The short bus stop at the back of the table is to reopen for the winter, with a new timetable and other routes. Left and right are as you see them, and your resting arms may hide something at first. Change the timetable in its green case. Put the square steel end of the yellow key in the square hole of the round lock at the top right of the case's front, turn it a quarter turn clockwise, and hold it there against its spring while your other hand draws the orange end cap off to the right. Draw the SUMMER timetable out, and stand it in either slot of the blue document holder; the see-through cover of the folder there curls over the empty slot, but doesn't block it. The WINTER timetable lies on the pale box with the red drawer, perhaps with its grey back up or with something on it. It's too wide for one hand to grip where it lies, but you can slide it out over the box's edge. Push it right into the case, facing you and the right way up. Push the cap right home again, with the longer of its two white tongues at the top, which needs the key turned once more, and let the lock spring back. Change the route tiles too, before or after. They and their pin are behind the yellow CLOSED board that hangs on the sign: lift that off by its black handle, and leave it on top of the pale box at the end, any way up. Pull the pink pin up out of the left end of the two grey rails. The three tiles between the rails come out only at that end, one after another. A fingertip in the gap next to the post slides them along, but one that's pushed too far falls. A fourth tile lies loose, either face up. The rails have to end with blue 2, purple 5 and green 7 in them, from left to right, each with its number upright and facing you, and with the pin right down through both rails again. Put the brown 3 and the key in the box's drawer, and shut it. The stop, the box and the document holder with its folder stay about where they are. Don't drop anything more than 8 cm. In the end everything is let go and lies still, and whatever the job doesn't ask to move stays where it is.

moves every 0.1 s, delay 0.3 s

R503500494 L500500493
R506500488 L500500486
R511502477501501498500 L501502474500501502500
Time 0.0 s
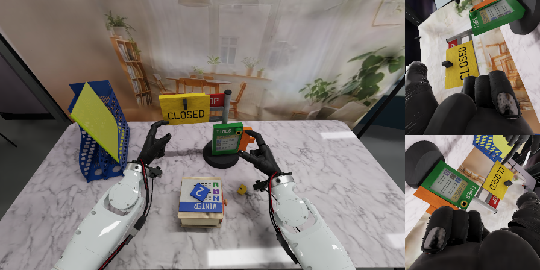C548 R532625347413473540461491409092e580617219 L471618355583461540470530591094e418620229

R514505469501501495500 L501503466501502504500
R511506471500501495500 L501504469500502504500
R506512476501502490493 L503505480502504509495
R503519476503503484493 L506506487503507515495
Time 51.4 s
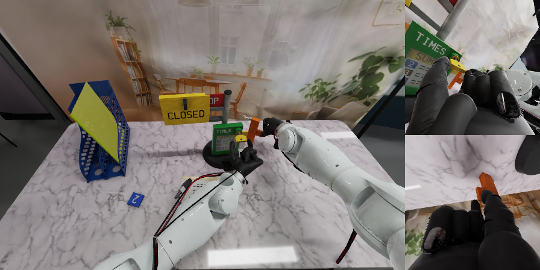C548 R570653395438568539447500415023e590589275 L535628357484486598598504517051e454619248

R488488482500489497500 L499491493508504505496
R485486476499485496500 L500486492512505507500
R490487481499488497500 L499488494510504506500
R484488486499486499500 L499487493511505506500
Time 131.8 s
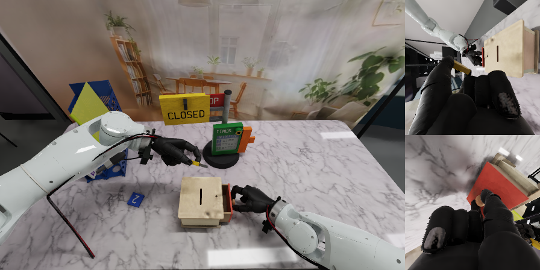C548 R528665315406533495499483401021e612588240 L490617323580500440535581547041e394584268

R526502499 L504502494516509507490e500497502
R520502500 L504500494516509507490
R511501500 L505500494516509508490
R505501500 L505500494516509508490
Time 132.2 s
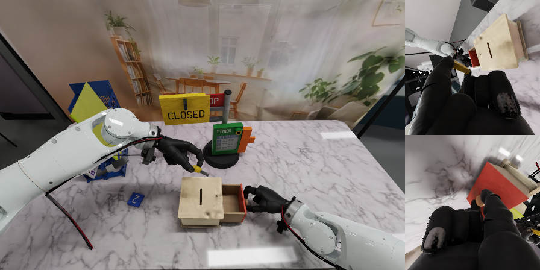C548 R539665315406533495499483401021e615583238 L491619321571523434532573560041e394582269

R502501500499501499517 L505499495516509507490
R502501500499501500517 L505499495516509507490
R502501500500500500513 L504498495516508508490
L505498495516508508490
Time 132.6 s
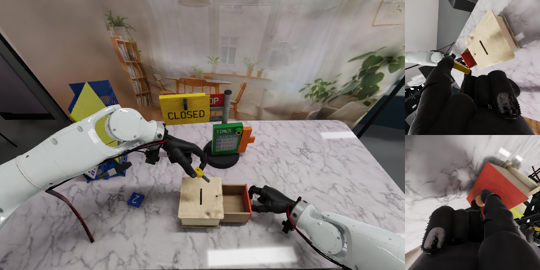C548 R542665315406533495499483401021e616582238 L493620319559546434532562572041e394579271

R506497500 L505497496516509508490
R512495501 L505497497516509508490
R524491502 L506496497515508507490
R532487503 L506496496514508507490
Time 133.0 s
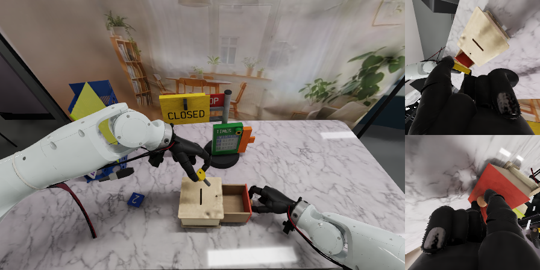C548 R543665315406534495499482402030e616581238 L494620317545566440535549580041e394576273

R527490503 L504497497510506505490
R522490505 L503497497508505504490
R520489504 L502499499508504505490
R522489506 L503498498507504504490
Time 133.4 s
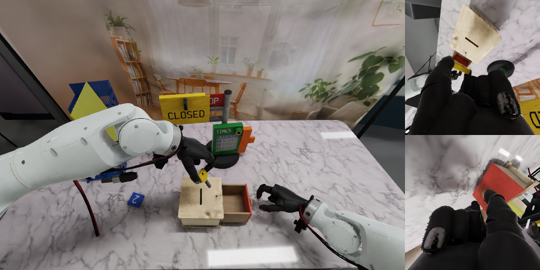C548 R553662315406533495499482402030e618577237 L496619316532581451539536585041e395574275

R516491504 L503498498506504503490
R512493504 L502499499505503503490
R511494503 L502499499506503503490
R509495503 L502498499507504504490
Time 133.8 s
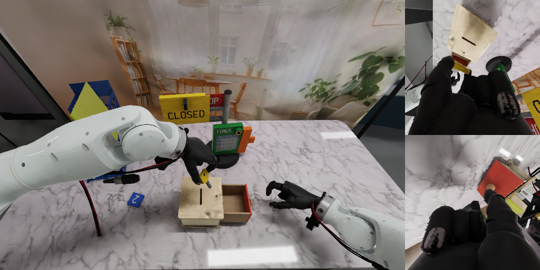C548 R560658316406533495499482402030e620573236 L497618316525587458542530586041e396572276

R508495503 L503498498508504504490
R507495503 L503498498508504504490
R506496503 L502499498505503503490
R503498502 L503498499507504504490
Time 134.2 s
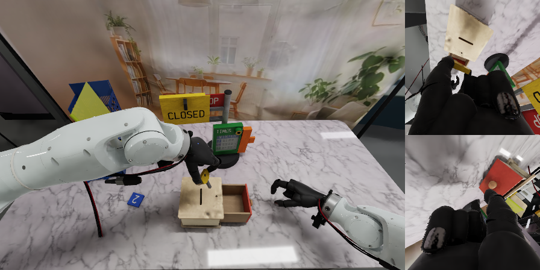C548 R564657317406534495499482402030e620571236 L498618316519592465545524586041e397571277

R501499501 L504497499511506506490
L504497497509506505490
L503498498506504503490e504502502
L501499500503501502490e502504500
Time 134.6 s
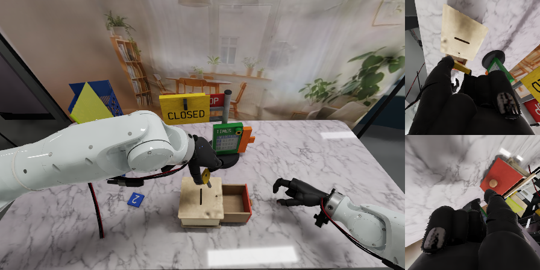C548 R565656318406534495499482402030e621570236 L498617316511596474548518586041e398570279

L502499498
hold
hold
hold
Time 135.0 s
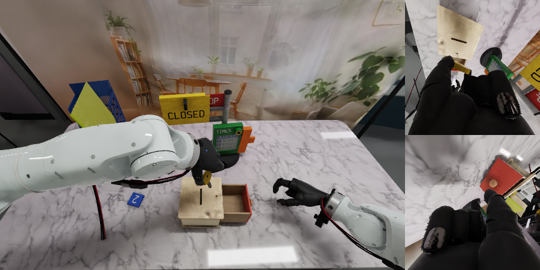C548 R565656318406534495499482402030e621570236 L499617315506598480551514585041e399570280

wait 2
R500497502501499498500 L505504500500500499490
R500494503503499497500 L510508501
R499488505507498494500 L519516500498499498490
R498485506509496492500 L526522500497498497490
R498486505507497494500 L522519499498498498490
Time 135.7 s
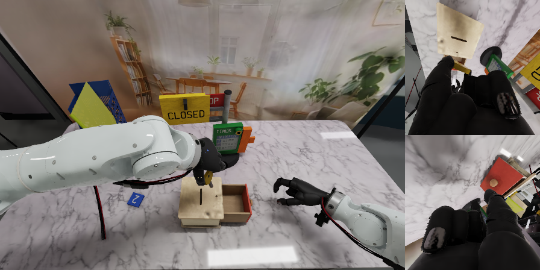C548 R566655318406535495499484401030e621570235 L501617315507598481551513585041e401571281

R498486506507497495500 L522520499498498498490
R498485506508496493500 L526522500498498497490
R498483508509496492500 L529526499497498497490
R498480508511496491500 L525530499497498498490
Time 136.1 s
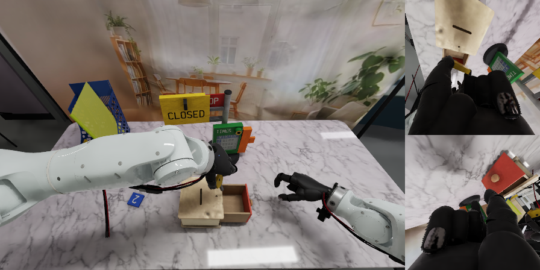C548 R566650320410544495502494400030e622566235 L509624316511597479549513586041e407575283

R497478508512495490500 L521534499497498498490
R497484506509497493500 L512525498
R497483507509496493500 L506524498
R498480508512495490500 L504527500
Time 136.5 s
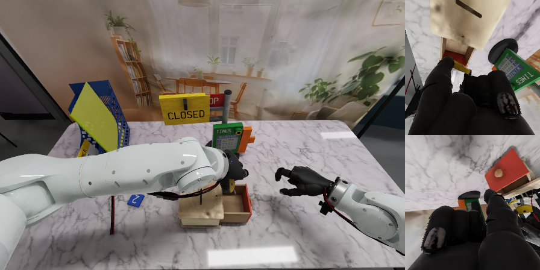C548 R566643323417556497508508401030e623562234 L520633317516596477547513587041e415581285

R499474511514495488500 L501533499
R497474510514494488500 L500533498
R497484506508496494500 L499521498
R498486506507497495500 L499519498
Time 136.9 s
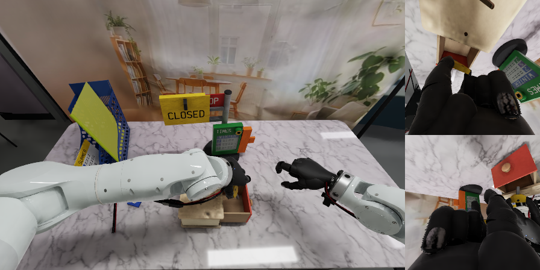C548 R566637326424565501515519403030e623559233 L523642317517596476546513588041e418585284

R499486506508497493500 L500519500
R498483507509497493500 L499521499
R498490503505498496500 L499513498
R498492503504498496500 L500509499
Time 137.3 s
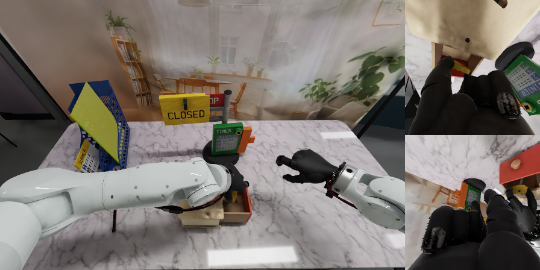C548 R565630329432573506524530408030e623555232 L523650317517596476546514588041e419589283

R498492503505498496500 L500508499
R498490504505498496500 L499508499
R499492503505498496500 L499507499
R499492503505498497500 L500507500
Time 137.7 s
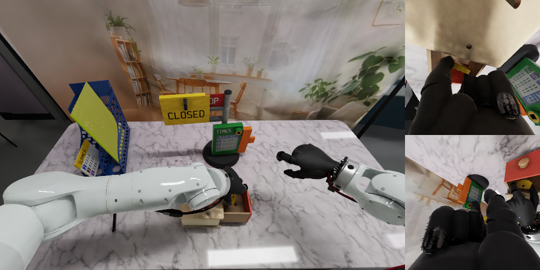C548 R565625331438578511530537412030e624553232 L523656317517596476546514588041e420591282

R499496501 L500505499
R499495502502499498500 L499503499
R499494503503499497500
R499495502503500498500
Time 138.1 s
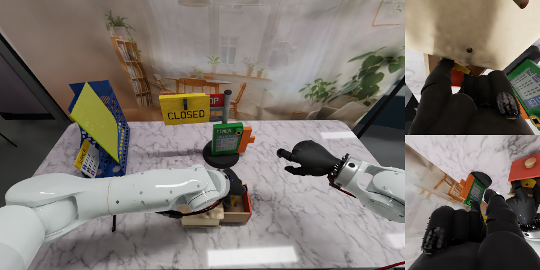C548 R565622332441580515535541416030e624552231 L523658316517596476546514588041e420591281

R498498500
hold
hold
hold
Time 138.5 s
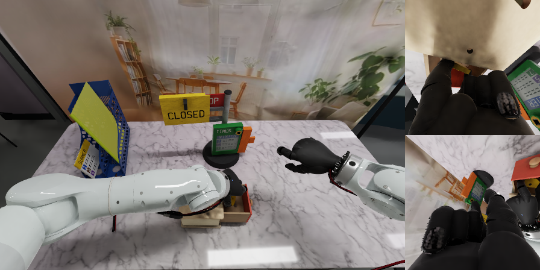C548 R565620333443581517536543417030e624552231 L523659316517596476546514588041e421591281

hold
L500500500500500500515
L500500500500500500515
L500500500500500500514
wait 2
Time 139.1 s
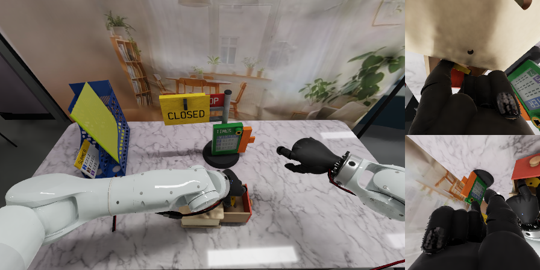C548 R564620333443580518536543417030e624552231 L523659316516596476546514587043e420591281

hold
hold
hold
hold
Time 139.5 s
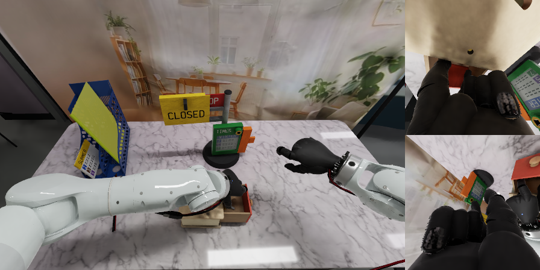C548 R564620333443581517536543417030e624552231 L523659316516596476546514587048e420591281

R497499501501499498500 L500494500
R493498503503498497500 L500487500
R486494506507497495500 L501473501
R481492508509497494500 L501463502
R481491507508497495500 L501463503
R481491507508496494500 L496464503501499498500
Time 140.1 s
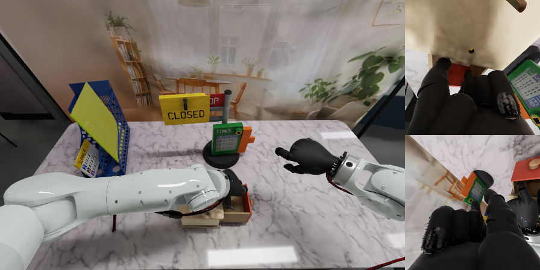C548 R563620333446582519539544419030e624552231 L522656315516595475547515587048e420590282

R480491508509496493500 L490464503501498496500
R478490509510496493500 L487462504501498496500
R478490508510496493500 L476473505501497493500
R478490508509496493500 L468483506501495490500
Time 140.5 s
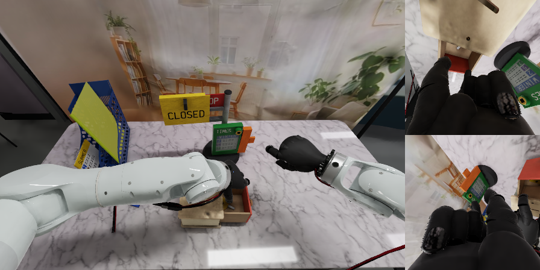C548 R556618336454585526548548427030e623556233 L521643316518595475546514587048e416586283

R479490508509496493500 L460493505500494491500
R485491506507498496500 L473496502500496494500
R486492506507498496500 L474495502500496493495
R483492507508497494500 L470493502500496491495
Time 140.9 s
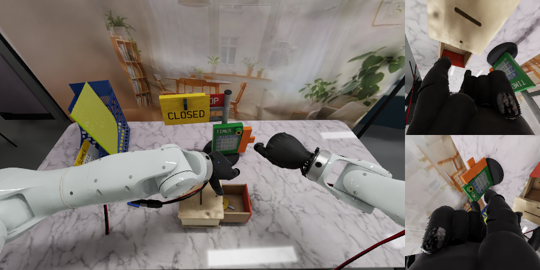C548 R548616338462586535557551436030e623560236 L512634317529593478544508590048e404583277

R479491508509496494500 L460494505500495491500
R485493505506497496500 L472497503499496494500
R486493505506497496500 L472497503499496494500
R483493507508497494500 L470493503500496491500
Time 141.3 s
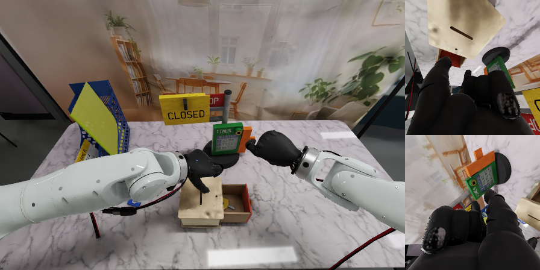C548 R542613341468584543564553444030e622564238 L500631318540589480540503592047e392581267

R478493507508496493500 L460494505501494490500e474488463
R485495504505497496500 L472497503500496494500e484493474
R486494505506497496500 L472498502499496494494
R483494506508497493500 L469494504500495491494
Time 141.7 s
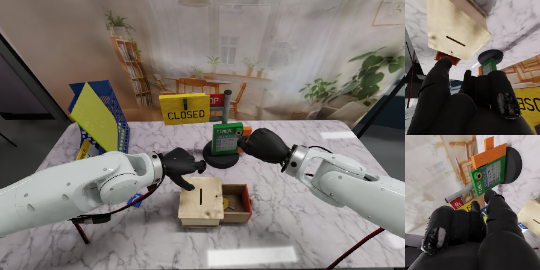C548 R537611343472582549569553451030e620568241 L491629319550585482536499593047e383578258

R480493507509497493500 L460495506500494491500
R486494505505497496500 L472498504500496495500
R486495505505497496500 L473497507500495494500
R483493507508497493500 L471491509500495490500
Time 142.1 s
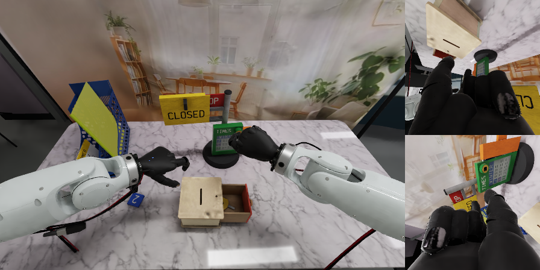C548 R530609345477579558577551461030e618573245 L477627320562577486529494595041e376573246

R479493507509496492500 L461492512499493490500
R487495505506498496500 L473495508500495494500
R488496506505498496500 L478493513500495494500
R484495508508497493500 L478487518499495491500
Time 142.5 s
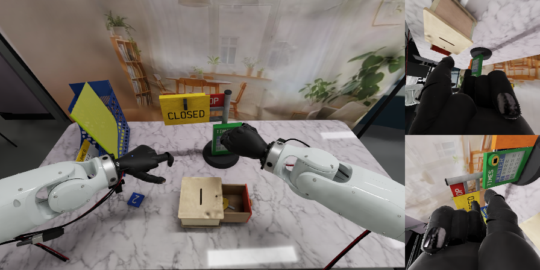C548 R524607347481575563582548468030e616576248 L468625322571570489524491597041e373568240

R479492508509496492500 L472485524499493490500
R488496505505498495500 L482490515500496494500
R488495506505498496500e492509507 L489489519500496494495
R485495507507497493500e490511510 L491483526499495492495
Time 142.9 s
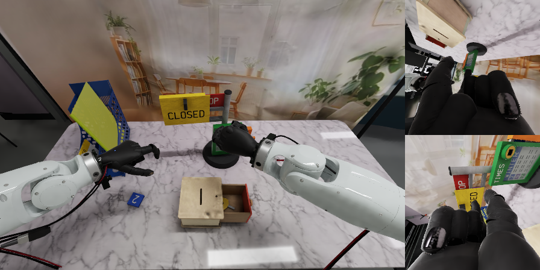C548 R517605349484568571588543478030e613580253 L457620328580559494514490598041e372565237

R480493508508496493500 L489479533499494491500
R488495506506498496500 L493485522500497494500
R487496506506498495500 L498485523500497495500
R484495507507497493500 L501482528499496494500
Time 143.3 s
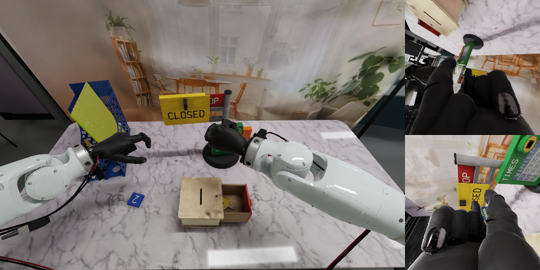C548 R511603351487562577592537485030e609583257 L451616336586550499506491599036e373565238

R480493507508496493500 L502478534499496493500
R487495506506498495500 L501485524499497495500
R487496506506498495500 L502484524499497495500
R484495507507497493500 L503482529499497494500
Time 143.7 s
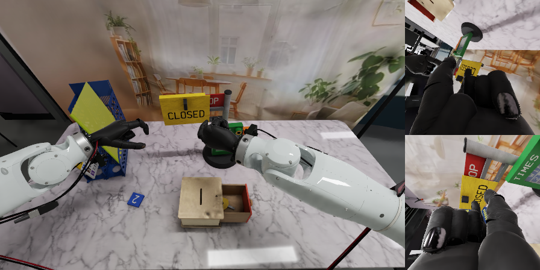C548 R505601353489555583595530492030e606585261 L450610346590543503501493600036e374568242

R481494507508496492500 L505478535499496493500
R487495506506498495500 L504484524500497496500
R486496506506498495500 L504484522500497496500
R484495507507497493500 L503484525499497495500e510511514
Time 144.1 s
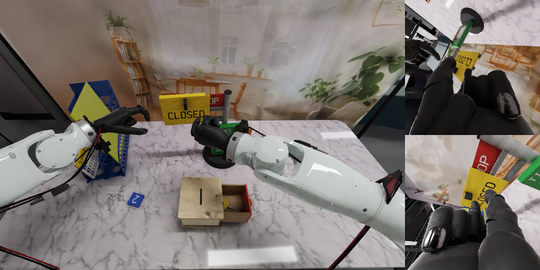C548 R500599355490549587597524498030e602585265 L450605354593537505497495600036e376571247

R483494507507496493500 L503483525499497495500e511511515
R488495506506498495500 L503486519499498496500
R489497506505498495500 L502492513499499497500
R488497505505498495500 L501492510
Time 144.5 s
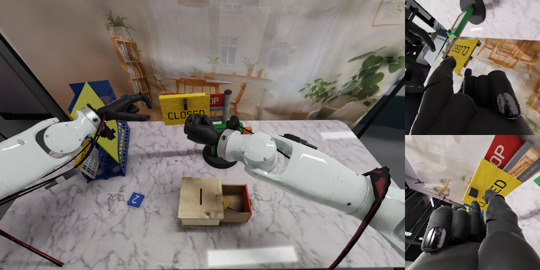C548 R493597357490539591599514505030e598585270 L451598365595530509491497600036e380575253

R489496505505498496500 L501494508500499499500
R491497504504499496500 L502493506
R493498504503499497500 L501494505500499498500
R494498503502499498500 L500495504
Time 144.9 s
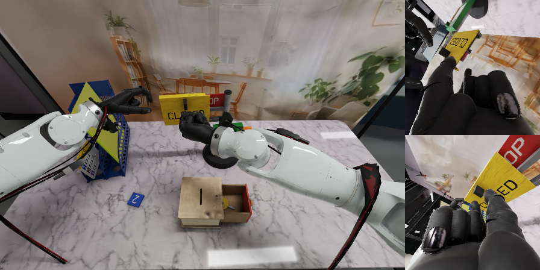C548 R488595359489532594599507509030e595585274 L451596370596527510490498599036e382576257

R494498503502499498500 L500497503
R493497503503499497500 L501497502
R494498503503499497500 L501497501
R497499502 L500497501
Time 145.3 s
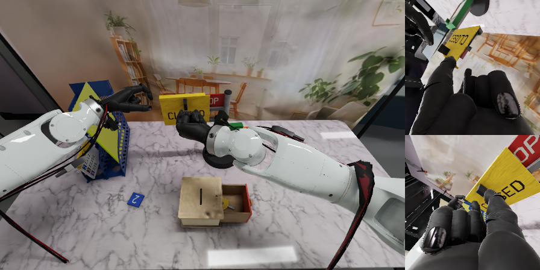C548 R485594360489529595599503510030e593584276 L452595371596526511489499599036e383577257

L500497501
L500497501
L500498501
hold
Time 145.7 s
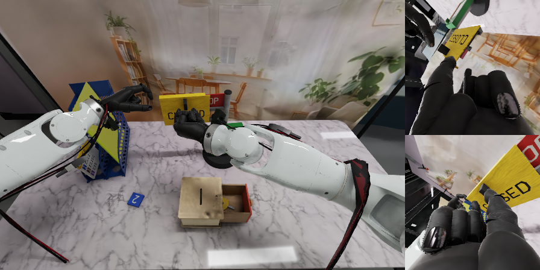C548 R483594361489526596599500511030e592584277 L452595372596526511489499599036e383577258

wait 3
R500501505500500500496
R499502510
R499502514
R498502513
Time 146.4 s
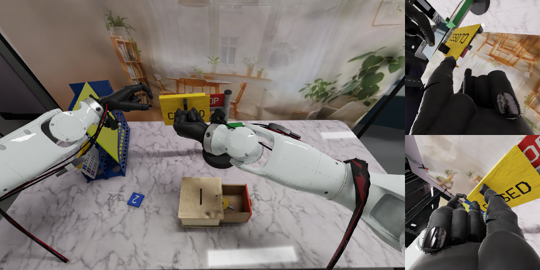C548 R483594361489526596599500511030e591584278 L452594372596525511489498599036e383577258

R499502512
R499502509
R500501507
R499501506
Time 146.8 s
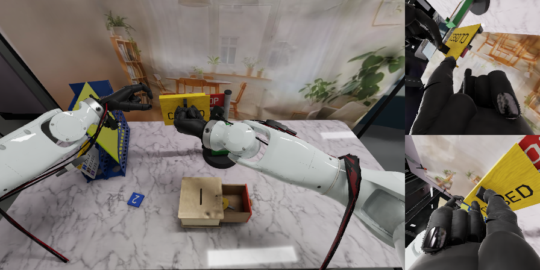C548 R483595366489526596599500511030e589584279 L452594372596525511489498599036e383577258

R499501507
R499501507
R500501506
R499500503
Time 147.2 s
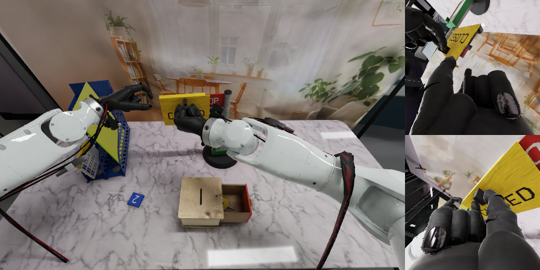C548 R482595369489526596599500511030e587584280 L452594372596525511489498599036e383577258

hold
R499499500500499500472
R500500500500499500472
R501499500500500500495
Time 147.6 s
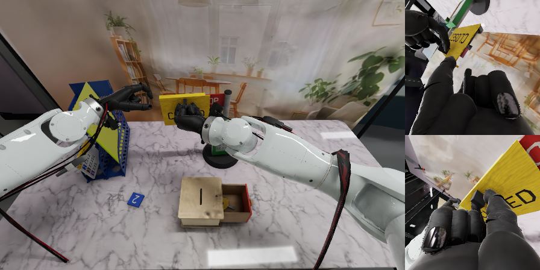C548 R482596371489526596599500511030e586584281 L452594372596525511489498599036e383577258

R501500500500500500495
R500500500500500500495
hold
hold
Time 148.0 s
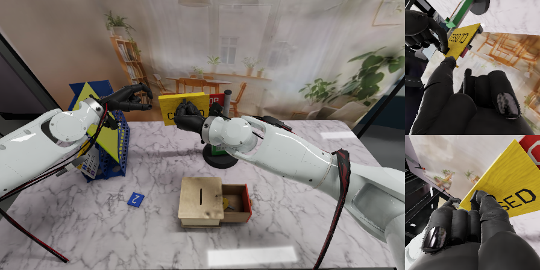C548 R482596371489526596599500512009e586583281 L452594372596525511489498599036e383577258

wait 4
R500493500
R500487500
R500479499
R500475498
R502481483
R503490469
R501498472
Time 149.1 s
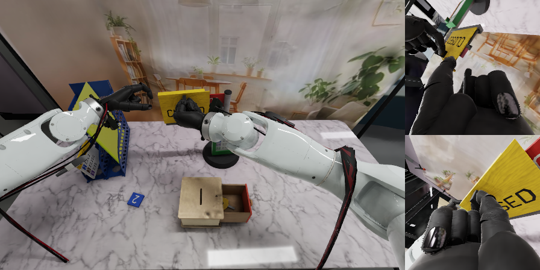C548 R482591370489527596599499512009e587582282 L452594372596525511489498599035e383577258

R500498471497501506495
R503497467495503510495
R501498473496502508495
R500497483494503510495
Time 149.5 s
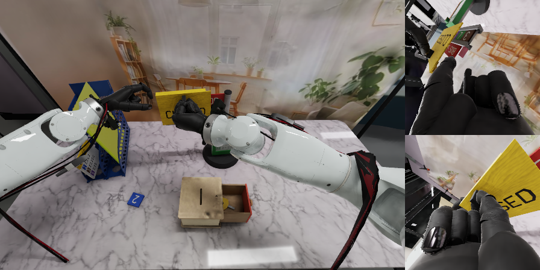C548 R483587361489527596599501511009e592582279 L452594372596525511489498599035e383577258

R500496487492505514495
R500496486491506516495
R500497486491506517495
R502499489491507516495
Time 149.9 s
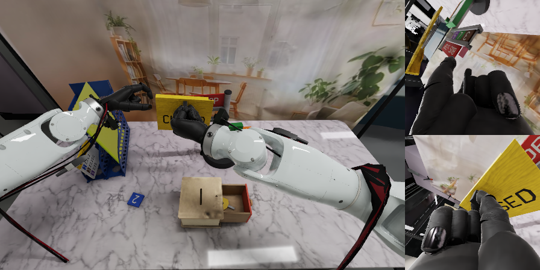C548 R484586353490533594599516505009e594586274 L452594372596525511489498599035e383577258

R504501491490508515495
R506503494490509515495
R507504495490509515495
R508507496490509514495
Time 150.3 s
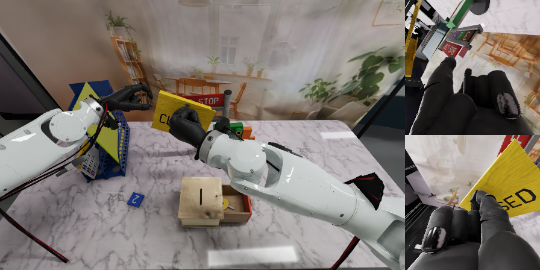C548 R485585348491543590592537492009e592593270 L452594372596525511489498599035e383577258

R509507497490510513495
R510510496489511513495
R509512495488510513495
R509516493487510511495
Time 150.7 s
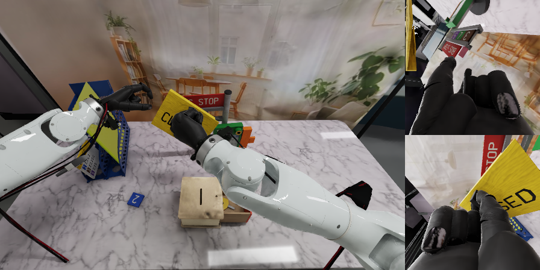C548 R489587347493554584581552473009e589599265 L452594372596525511489498599035e383577258

R510517493487511510495
R509520491487511510495
R509522490486511510495
R508524488485510509495
